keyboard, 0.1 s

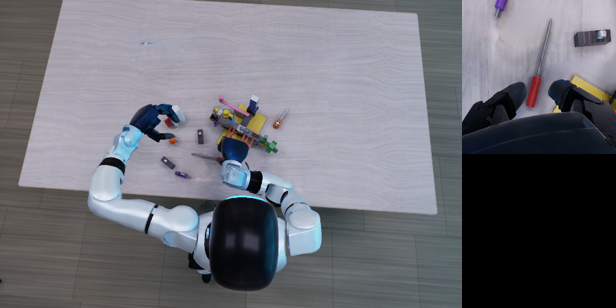R -31 936 214, -40 92 -1, -2 0 100, 25, tips -17 73 127, -16 105 125, -51 51 54. L -175 807 272, 74 66 -13, 26 -10 96, 35, tips 4 60 127, 4 104 133, 43 43 56. Camera 996, 0 97 23, 100 0 0

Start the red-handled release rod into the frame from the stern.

R> d5 f4 s1 e2 z8 L> z5
